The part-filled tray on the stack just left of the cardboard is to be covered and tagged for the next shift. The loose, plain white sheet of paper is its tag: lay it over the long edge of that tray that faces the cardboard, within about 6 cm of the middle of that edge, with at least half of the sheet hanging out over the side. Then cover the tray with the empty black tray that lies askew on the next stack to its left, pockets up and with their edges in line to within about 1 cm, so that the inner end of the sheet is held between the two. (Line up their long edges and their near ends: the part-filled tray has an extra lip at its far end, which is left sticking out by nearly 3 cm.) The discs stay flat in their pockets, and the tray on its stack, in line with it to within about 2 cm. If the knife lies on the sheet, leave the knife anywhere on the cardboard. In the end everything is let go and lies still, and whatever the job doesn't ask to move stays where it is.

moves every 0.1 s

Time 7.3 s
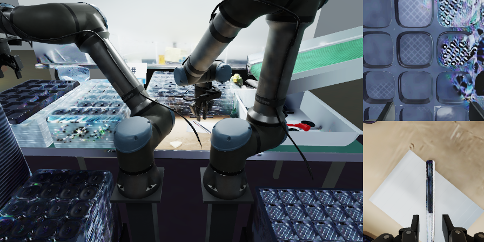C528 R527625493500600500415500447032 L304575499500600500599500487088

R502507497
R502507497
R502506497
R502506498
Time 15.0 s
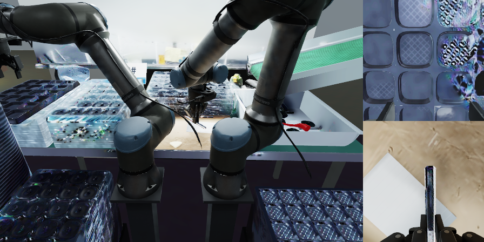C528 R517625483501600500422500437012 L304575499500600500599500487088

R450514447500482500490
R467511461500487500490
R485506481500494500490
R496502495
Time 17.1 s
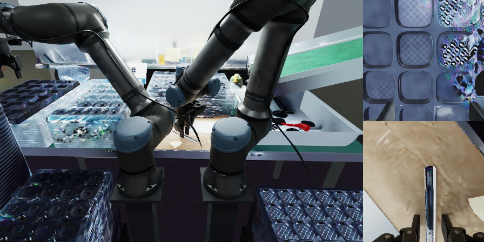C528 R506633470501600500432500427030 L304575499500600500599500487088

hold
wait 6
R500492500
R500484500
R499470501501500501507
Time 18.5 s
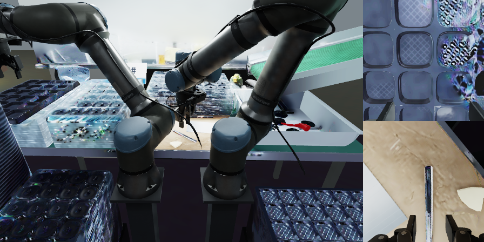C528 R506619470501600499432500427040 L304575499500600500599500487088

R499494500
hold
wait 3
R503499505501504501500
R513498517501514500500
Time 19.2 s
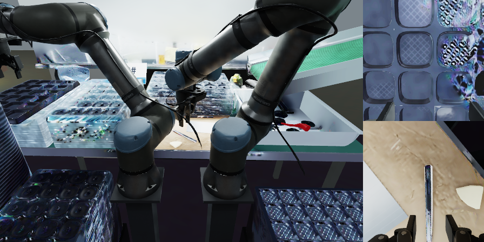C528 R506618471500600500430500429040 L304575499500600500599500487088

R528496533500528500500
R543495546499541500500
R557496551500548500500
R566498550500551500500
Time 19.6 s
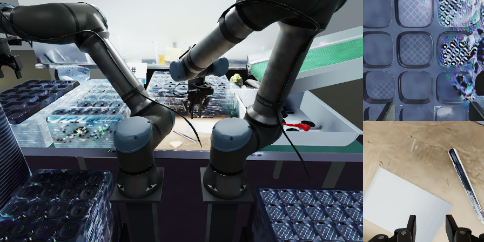C528 R522617487500600500404500471040 L304575499500600500599500487088

R568499544500547500500
R560500534500539500500
R541500520500526500500
R520501509500512500500
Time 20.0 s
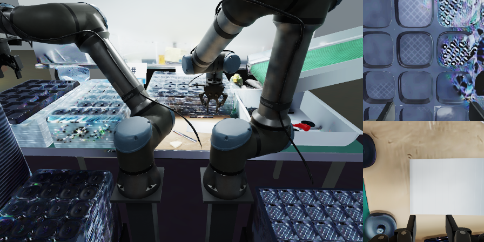C528 R541617498500600500401500513040 L304575499500600500599500487088

R506500502500503500500
hold
hold
hold
hold
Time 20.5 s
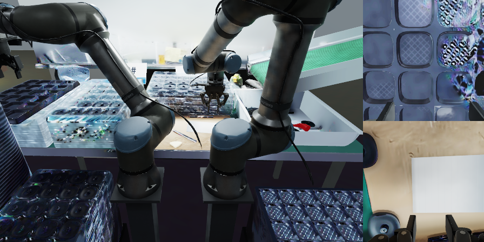C528 R542617498500600500401500516040 L304575499500600500599500487088

R500500500500500500489 L501505499500500500460
R500500500500500500489 L502510498500501500460
R502504497500500500490 L502514497500501500460
R504507493 L502512497500500501467
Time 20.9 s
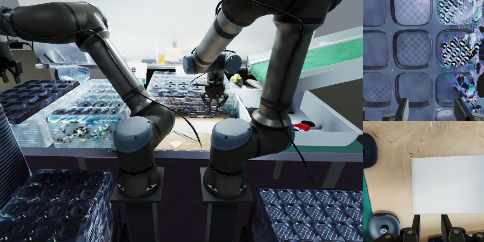C528 R542617498500600500401500516029 L304579499500600500599500487053

R506510490 L502512497500500500482
R506509490 L502512496500500500493
R506510491 L502511497
R506510490 L502513497
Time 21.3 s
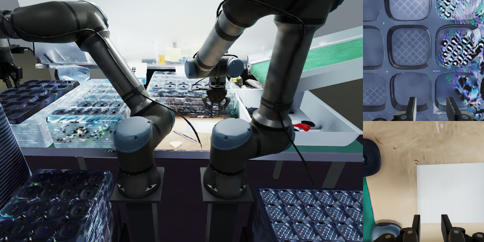C528 R544621494500600500401500516029 L305584497500600500599499487040

R506510490 L502512497
R506509490 L502512497
R504506494 L501507498
R504506495 L501506498
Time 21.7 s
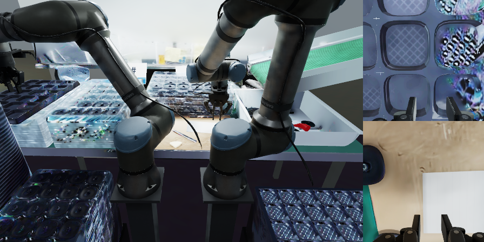C528 R546623491500600500401500516029 L305588497500600500599500487040

R504507495 L501506498
R504508494 L501507498
R503508495 L501506499
R502508497 L500506499
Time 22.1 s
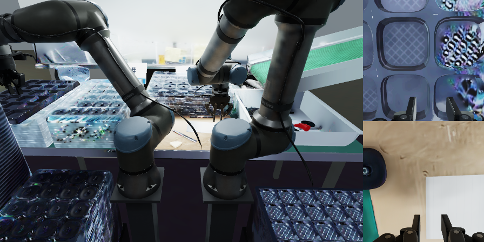C528 R547626490500600500401500516029 L306591496500600500599500487040

R502508497 L501507499
R501506498 L500503500
R501506499 L500504500
R501506499 L500503500
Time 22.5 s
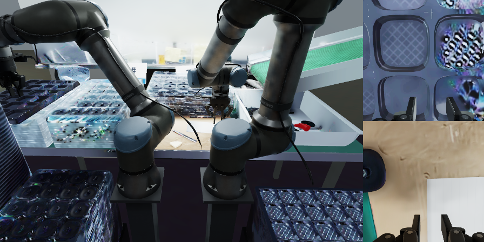C528 R547628489500600500401500516029 L306593496500600500599500487040

R501507499 L500504500
R500506499 L500505500
R500506500 L500504500
R500505500 L500504500
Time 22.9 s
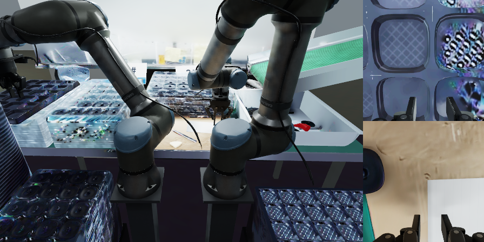C528 R547630489500600500401500516029 L306594496500600500599500487040

R500505500 L500503500
R500504499 L500503500
R501504499 L500503500
R501504499 L500503500
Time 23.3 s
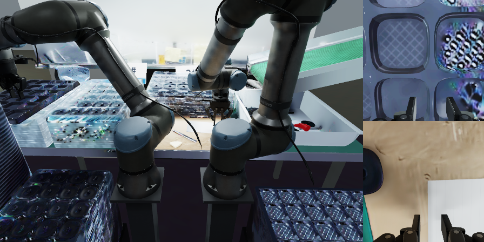C528 R547631489500600500401500516029 L306595496500600500599500487040

R500504500 L500502500
R500504500 L500503500
R500503500 L500503500
R500503499 L500503500
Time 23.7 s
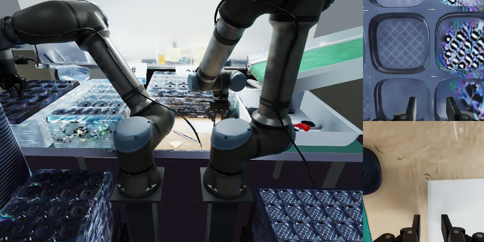C528 R547632489500600500401500516029 L306595496500600500599500487040

R500503499 L500503500
R500503499 L500504500
R500503500 L500504500
R500503500 L500504500
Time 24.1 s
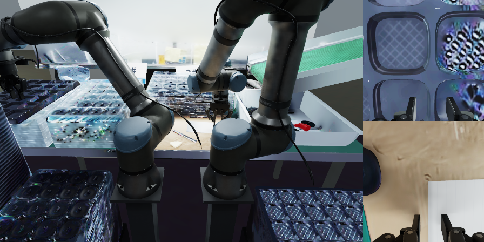C528 R547633489500600500401500516029 L306596496500600500599500487040

R500502500 L500503500
L500502500
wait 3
R500501499
hold
R500502500
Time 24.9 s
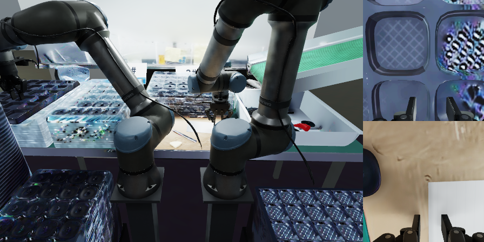C528 R548633489500600500401500516029 L306597496500600500599500487040

hold
hold
R500501500
hold
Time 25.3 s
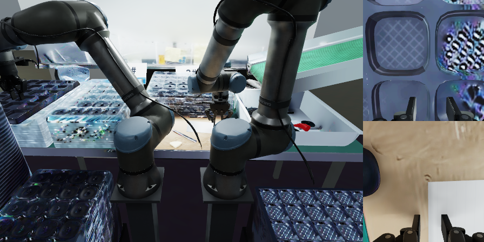C528 R548634489500600500401500516029 L306597496500600500599500487040

R500502500
hold
R500502500
hold
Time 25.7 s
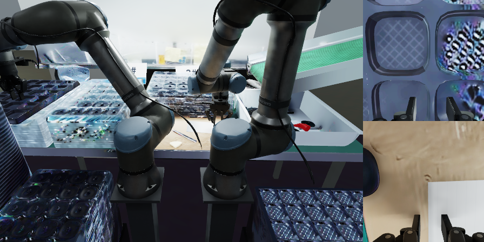C528 R547634489500600500401500516029 L306597496500600500599500487040

R500502500
hold
R500502500
R500500500
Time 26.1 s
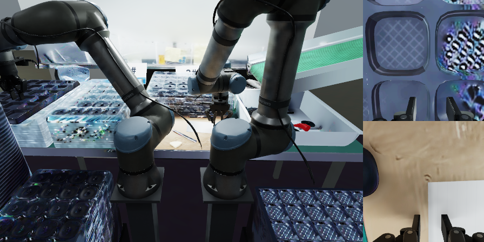C528 R547635489500600500401500516029 L306597496500600500599500487040

hold
R500499500
R500498500
R500497500
R500498501
R500499501500500500482 L500500500500500500480
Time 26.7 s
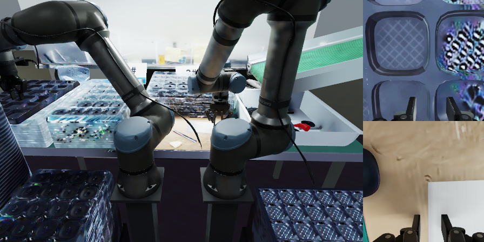C528 R548634489500600500401500516029 L306597496500600500599500487040

R500499501500500500482 L500500500500500500480
R500499501500500500471 L500500500500500500460
R500499501500500500486 L500500500500500500474
R500500501500500500489 L500500500500500500480
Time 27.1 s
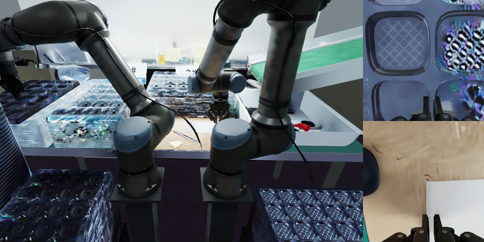C528 R548634489500600500401500516009 L306597496500600500599500487005

R500500500500500500492 L500500500500500500493
R500500500500500500491
R500500500500500500491
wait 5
R500494500 L500496500
R499489500 L500493500
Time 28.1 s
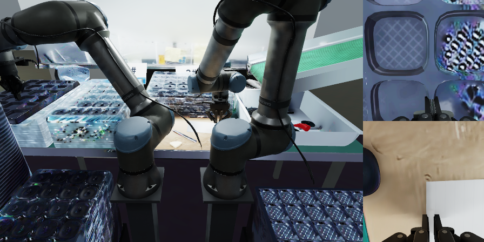C528 R548633489500600500401500516009 L306597496500600500599500487003

R495478501 L500486500
R491473502 L499481500
R486462503 L499473500
R484458503 L500469500
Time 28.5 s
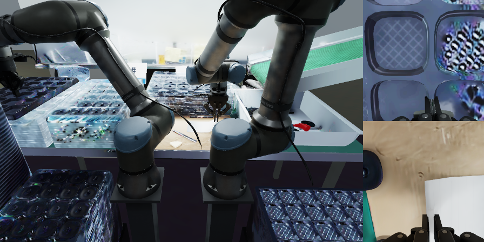C528 R544622490500600499401500516009 L306591496501600500599499487003

R488470502 L500477500
R495488501 L500488500
L500496500
L500496500
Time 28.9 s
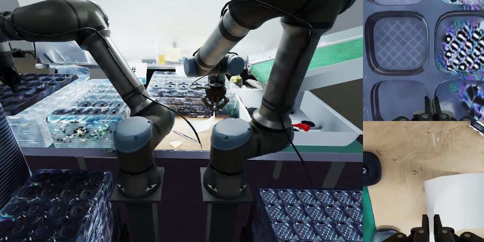C528 R542617490500600500401500516009 L306587496500600500599500487004

L500497500
L500498501
hold
hold
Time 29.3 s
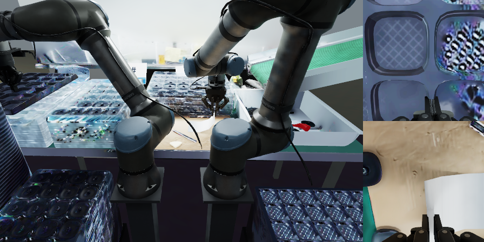C528 R542617490500600500401500516009 L306587496500600500599500487004

R490484502501500501491
R480469504501499503491
R464456507501498509491
R457456509501497513491
